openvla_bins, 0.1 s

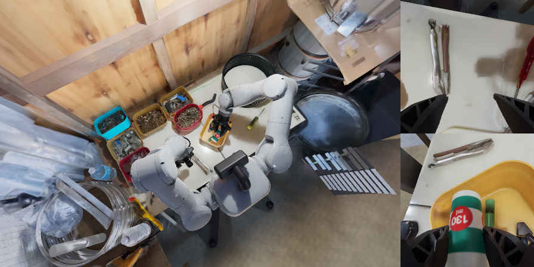R 117 2 1235, -18 77 62, -63 -57 53, 35. L -86 160 1128, 9 40 91, -74 64 -21, 56. Camera 1258, 0 -31 -95

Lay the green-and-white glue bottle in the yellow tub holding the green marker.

128 130 132 128 128 128 0 128 128 128 128 128 128 181
